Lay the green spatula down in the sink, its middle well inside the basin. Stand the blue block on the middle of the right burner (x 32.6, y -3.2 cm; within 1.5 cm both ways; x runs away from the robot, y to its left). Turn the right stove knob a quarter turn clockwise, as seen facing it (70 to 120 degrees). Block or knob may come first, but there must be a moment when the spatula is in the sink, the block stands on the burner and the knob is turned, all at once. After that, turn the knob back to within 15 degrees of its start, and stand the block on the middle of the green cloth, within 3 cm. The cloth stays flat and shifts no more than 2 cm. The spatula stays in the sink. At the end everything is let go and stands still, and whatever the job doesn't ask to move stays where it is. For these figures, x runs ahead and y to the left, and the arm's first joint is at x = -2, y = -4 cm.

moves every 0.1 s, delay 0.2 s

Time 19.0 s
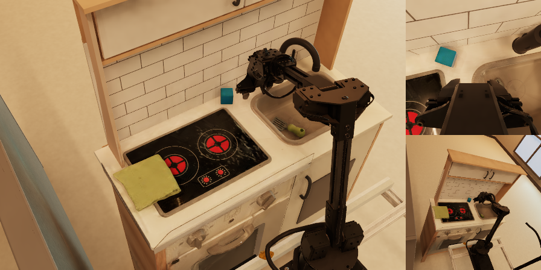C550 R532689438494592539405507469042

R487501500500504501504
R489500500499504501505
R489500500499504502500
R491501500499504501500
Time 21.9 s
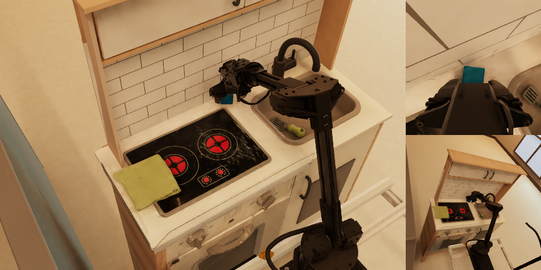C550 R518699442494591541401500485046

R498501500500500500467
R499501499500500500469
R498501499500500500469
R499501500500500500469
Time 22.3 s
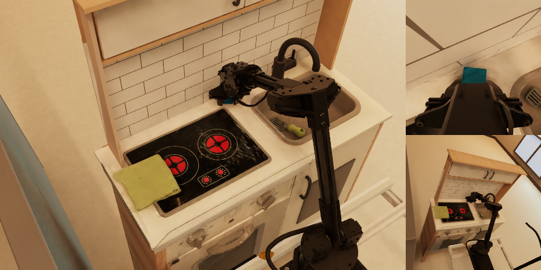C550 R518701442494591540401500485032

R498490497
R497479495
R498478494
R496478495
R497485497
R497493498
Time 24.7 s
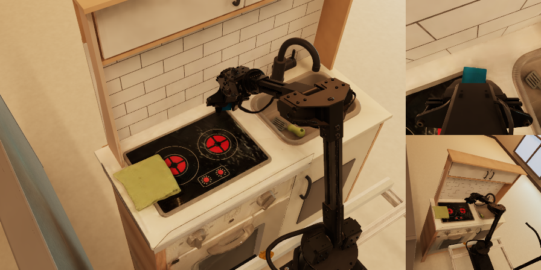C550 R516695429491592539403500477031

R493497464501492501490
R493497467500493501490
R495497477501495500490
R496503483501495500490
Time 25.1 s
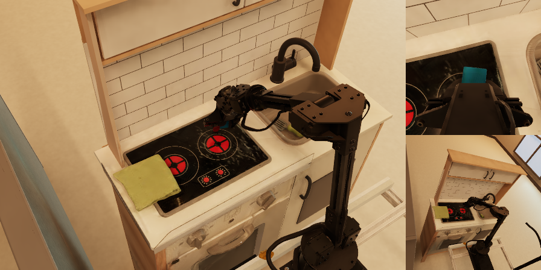C550 R513695415487592538406500467031

R496507485500496501490
R498508487500497500490
R498506489500497500490
R498504491
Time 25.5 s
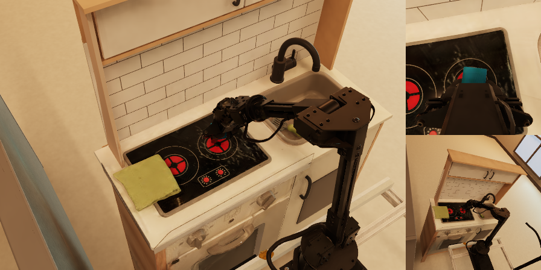C550 R512697409485592537408500461031

R499504494
R499505497
R500507498
R501509497
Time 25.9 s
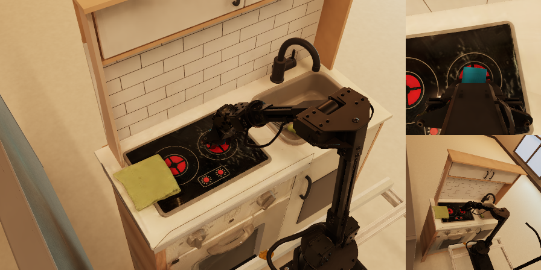C550 R511698407484591537408500460031

R501507497
R501506496499499499520
R500504497500499500520
R500503497500500500516
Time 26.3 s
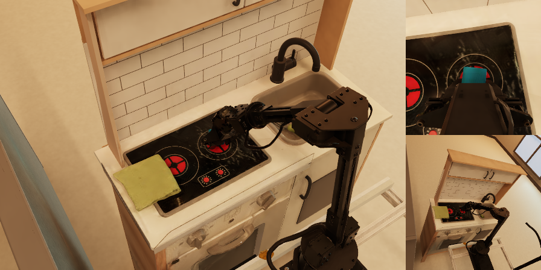C550 R511699408482591539409500459032

R501503496
R501503496
R501503496
R501502497
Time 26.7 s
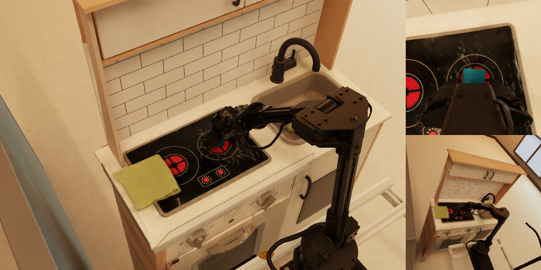C550 R511699408482590539409500459049

R501503497
R500503496
R500503496
R501503497
R500503497
R500502496
R501503497
R500503497
R500503497
R501503496
R501502497
R500502497
R500503496
R501504496
R501503496
R504487490499500499506
R507471484499500499506
R513472477499496499500
R518479473500493499500
R522485470499494497500
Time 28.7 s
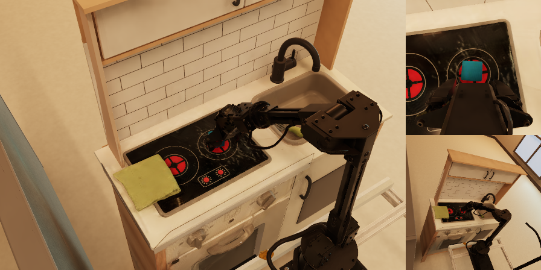C550 R513694404484591538409501459054

R515490480499496498500
R515492481
R522493475499498500500
R526491471499497500500
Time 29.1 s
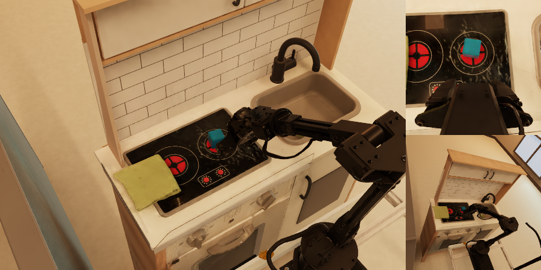C550 R519689395483592536413503452054

R518493481
R517499480499500501500
R521503473
R526505469498500502500
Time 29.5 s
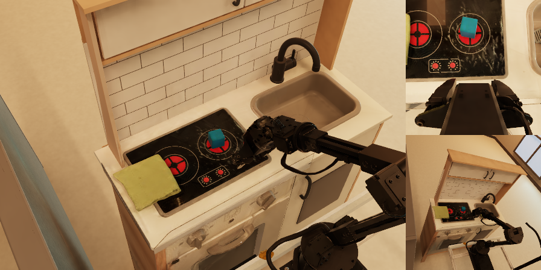C550 R526686386482592534414502449054

R516502481
R510513484499500503500
R506524479499498504500
R507530476499498505500
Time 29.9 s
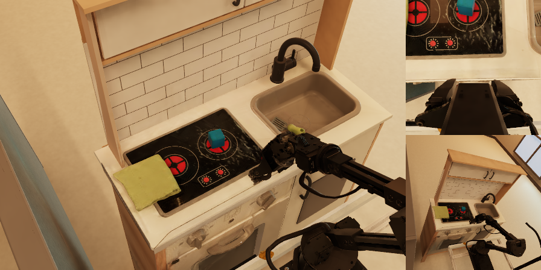C550 R533688377479592532415499448054

R499531485501497503500
R494534492502497500500
R490534491501496499500
R496533492503496492500
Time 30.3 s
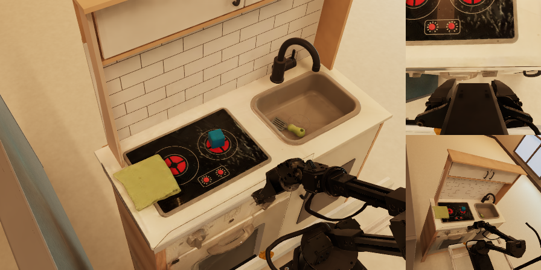C550 R534698372472589536416495446054

R501531495506497486500
R505525496508497482500
R507520496508496481500
R507514498509497482500
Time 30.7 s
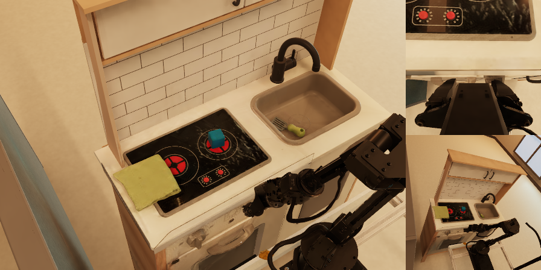C550 R532709373481587545416509447054

R507510500510497482500
R507507500510497483500
R505505502511496483500
R504503503512497483500
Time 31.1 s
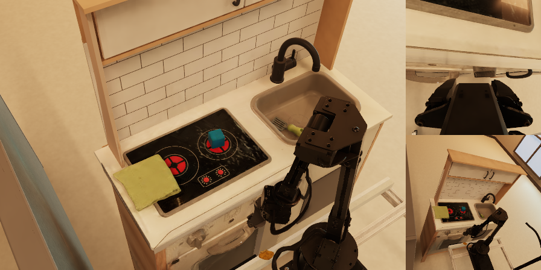C550 R536713373501583555420534450054

R503502502511498484500
R502503502511498485500
R502504503511498485500
R503507506505498490500
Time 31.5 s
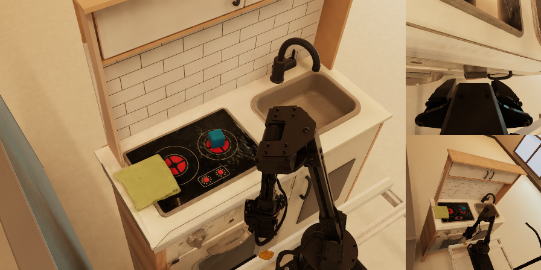C550 R539714376520569570432561459054

R504509508501498496500
R505508508
R505507507
R503504505
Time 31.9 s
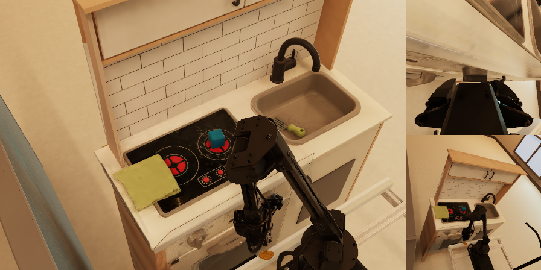C550 R540716378524561575442572461054

R503503504
R503504505
R503505506
R503505505
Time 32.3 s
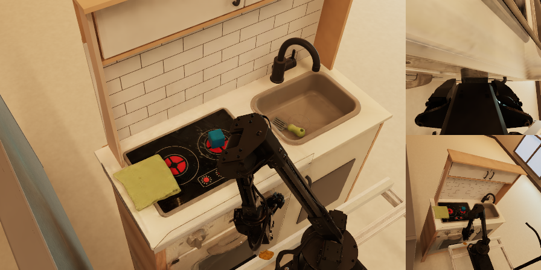C550 R541717380525561575442572461054

R502503503500501501460
R502501501500501500460
R500500500500500500460
R499501499499500500460
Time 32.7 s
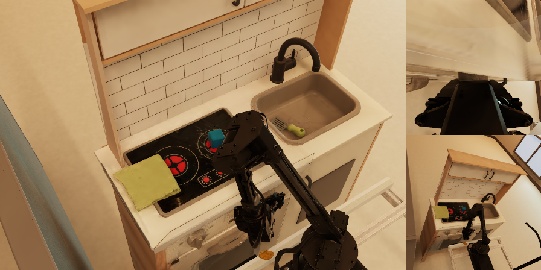C550 R542719382526560576442572463042

R499501500499500500460
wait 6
R499500500496500508490
R500501499491500515490
R501502499488500517490
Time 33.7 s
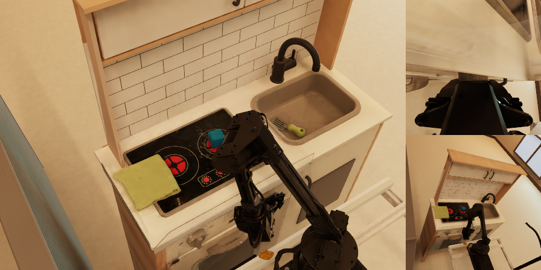C550 R542719382525561576441571462042

R500501499488501517490
R500500500488501517490
R499500500489501518490
R500501500489501517490
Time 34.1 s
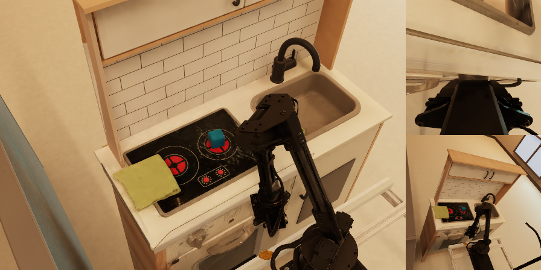C550 R541720382510573567428552454042

R501501500489502516490
R501500500488502517490
R501500500488502517490
R502501501489502516490
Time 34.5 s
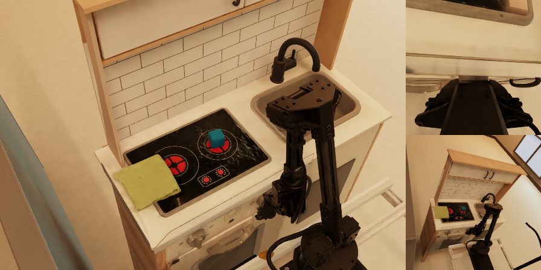C550 R540721381489583555418524448042

R501501501489502516490
R500500501489502516490
R500500501489502517490
R500500501489501517490
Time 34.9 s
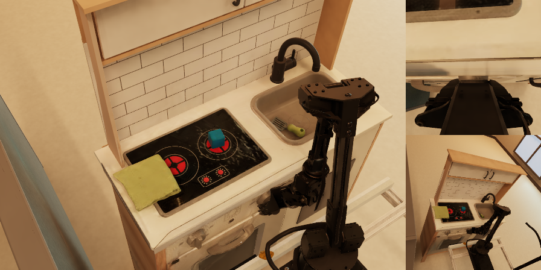C550 R539721380465585539416490447042

R500501500489501517490
R499501500489502517490
R499501500489501517490
R499501500489501518490
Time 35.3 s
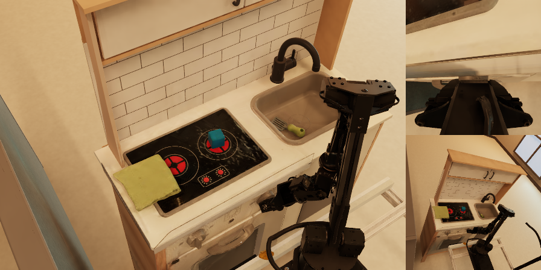C550 R538721379445579525422461451042

R499500500488501518490
R499501500493501510490
R499501500498501503490
hold
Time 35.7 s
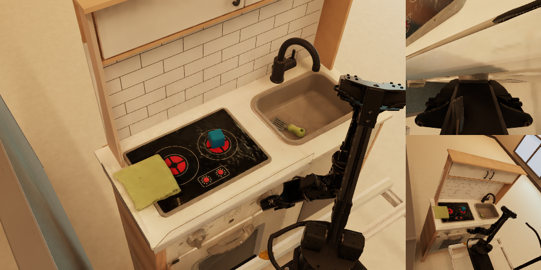C550 R537721379427567515434438458042

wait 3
R499501500504500494490
R500501501509500486490
R500501501510500482490
R499500500510499481490
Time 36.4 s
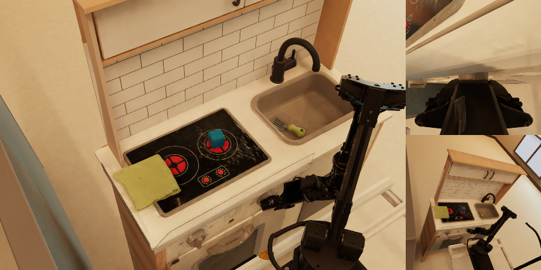C550 R537721379429568518432441457042

R500500500510499481490
R499500500510499482490
R499500500510499482490
R499500500509499483490
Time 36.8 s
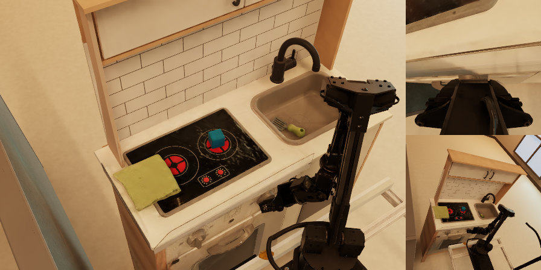C550 R538721380447580528421465450042

R499501500509499483490
R499500500510499483490
R498500500510499483490
R497500500510498483490
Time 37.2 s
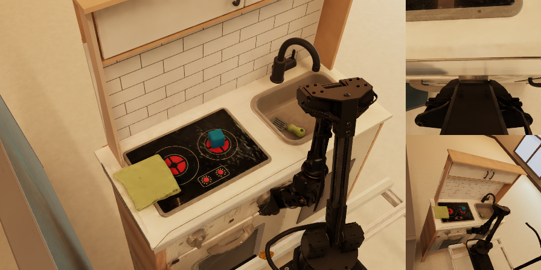C550 R539721380471586543416499446042

R497500499510498484490
R498501499510498484490
R498501499510498484490
R498500500510498483490
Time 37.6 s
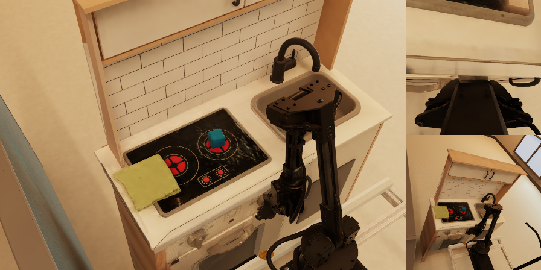C550 R540721381491584554418525448042

R498501499510499483490
R498501499510499483490
R498500500510498484490
R498500500510498484490
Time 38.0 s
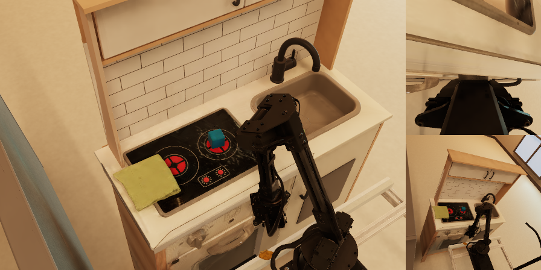C550 R541720381511574566428552454042

R499501500506499490514
R498501500502499497514
R500501500500500500512
hold
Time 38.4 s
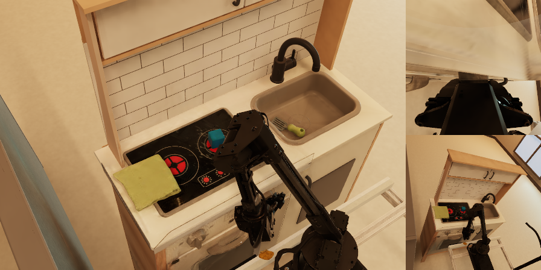C550 R542719382525561575441571462048

hold
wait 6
R497492491
R493484483
R488486484498497504500
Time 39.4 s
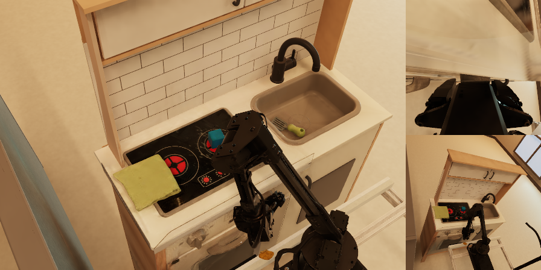C550 R542719382527560575441572464055

R489490487495497507500
R494494491491499510500
R495496494489500515500
R496497495488501516500
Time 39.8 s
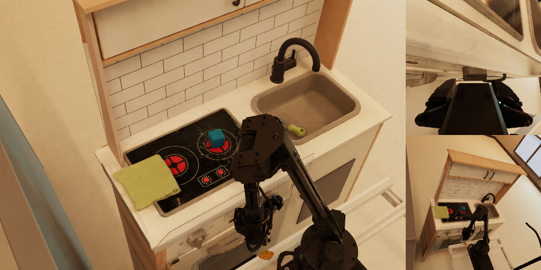C550 R539715376523564573438568460055

R497497496488503516500
R496496496488503516500
R496496496488503516500
R496494496489503516500
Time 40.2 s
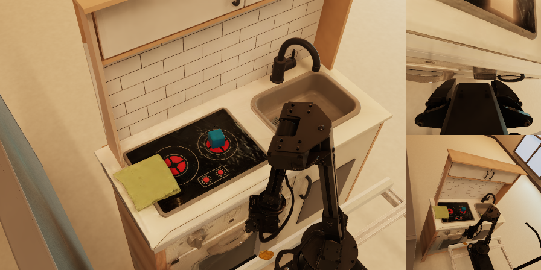C550 R536715374507579560428546448055

R496492496489503515500
R496489496489503515500
R496487497489503516500
R499481498489504515500
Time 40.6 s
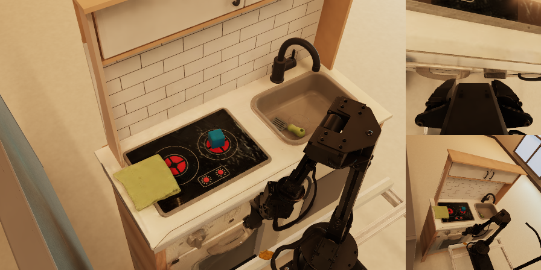C550 R533714372492588547421523443055

R504476499489504513500
R509463504491505508500
R514454510493506502500
R510449524499508497500
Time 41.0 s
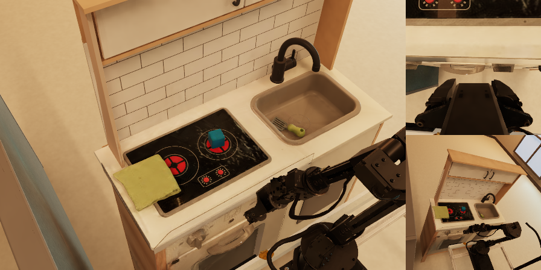C550 R532707367474593525418493443055

R504450532502508494500
R493464532503504495500
R486478531503502497500
R483487527501500497500
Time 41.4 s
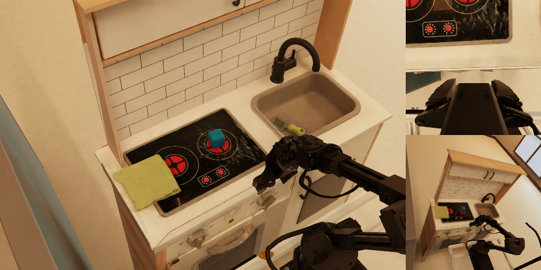C550 R535691374480596521414493449055

R480494527501500497500
R478499527502501498500
R477502527502501499500
R476504528502502500500
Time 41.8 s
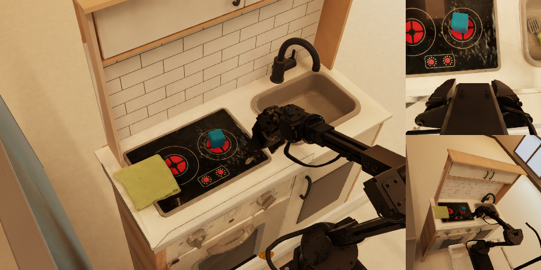C550 R529683388485595527412499453055

R478505527502503500500
R481506523502502500500
R484505517502502500500
R487504514501503501500
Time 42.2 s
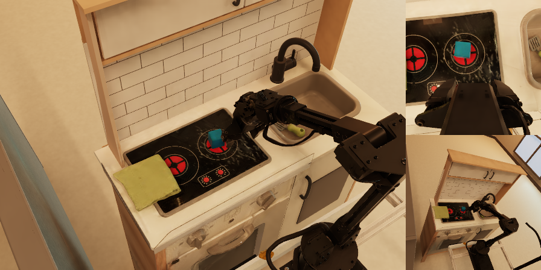C550 R522684398486594530410501456055

R490503512501503501500
R492502511501503501500
R493501509501502501500
R494501507
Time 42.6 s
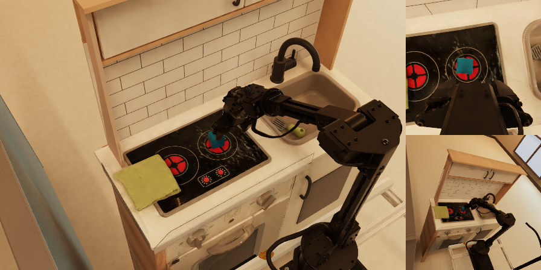C550 R517686405487594533408501460055

R494501507501501501500
R494501507501502501500
R495501507
R495500505501501501500
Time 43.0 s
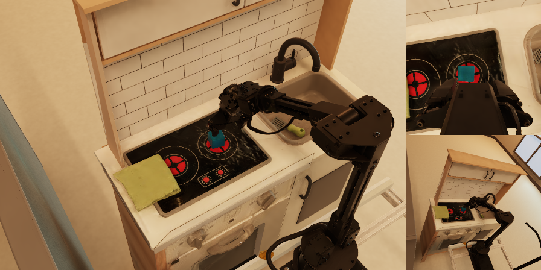C550 R515686408486593534407500462055

R496500502
R498499501
R498499501
R498499502
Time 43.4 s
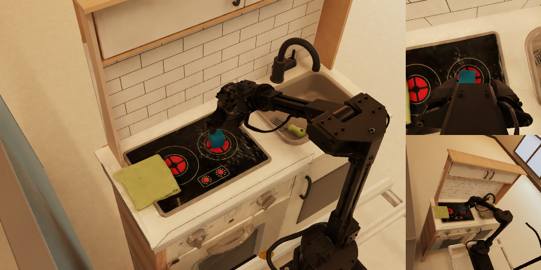C550 R514687409486593534407500463055

hold
R499499501
hold
R499499501
hold
R498499501
hold
R496511499
R494523498
R495528497
R497529497
R498525500
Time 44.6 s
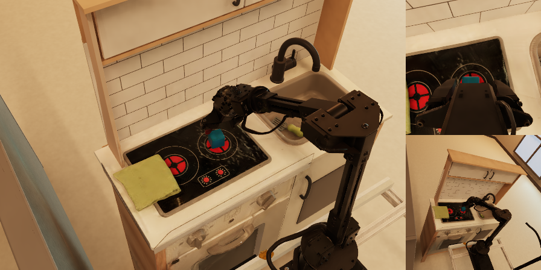C550 R511690411484591537407499464055

R499522503
R500513501499500499460
R500506499499500499460
R500501499500500500460
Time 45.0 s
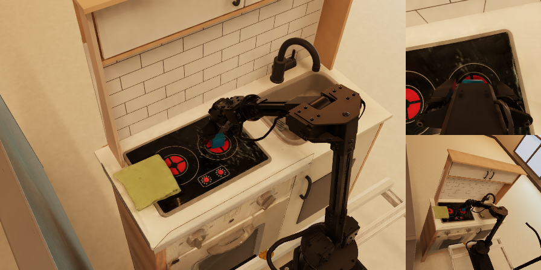C550 R510699411485592536407499463048

R501501499500500500471
R501501499500500499471
R500501499500501500471
R498491497
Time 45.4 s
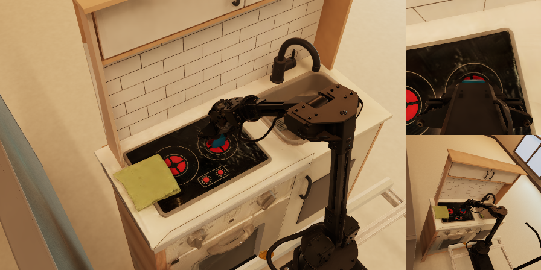C550 R510700412485592536407500463030

R496480496
R497480495
R495478498
R496485499
